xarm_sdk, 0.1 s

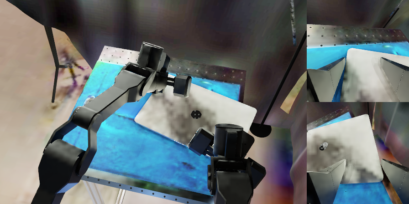R 573 108 30, 69 25 -68, 12 -96 -24, 70. L 673 371 28, 76 1 -65, 21 -95 23, 71. Camera 146 2 762, 47 39 -79, 63 -78 -1
right.set_servo_cartesian([572.8, 108.0, 30.4, -160.8, -44.3, -6.4])
right.set_gripper_position(693)
left.set_servo_cartesian([673.4, 370.5, 28.5, 160.6, -46.5, 26.8])
left.set_gripper_position(697)

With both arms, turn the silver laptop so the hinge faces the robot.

right.set_servo_cartesian([547.7, 111.6, 31.5, -159.3, -43.3, -12.8])
right.set_gripper_position(681)
left.set_servo_cartesian([680.0, 344.6, 29.9, 159.6, -48.1, 20.7])
left.set_gripper_position(675)
